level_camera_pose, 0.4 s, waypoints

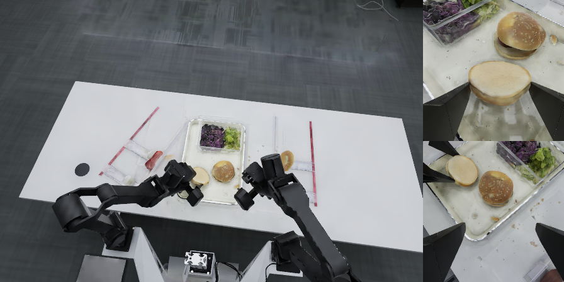R 148 860 289, -36 83 42, 73 -2 68, 85. L -47 956 334, 57 67 46, 63 0 -78, 71. Camera 999, 2 89 46, 100 -2 0
R537715322464583542573498568085 L488739333557567546563500422071

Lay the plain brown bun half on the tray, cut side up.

R537715322464583542573498568086 L487741333552575541563499422071
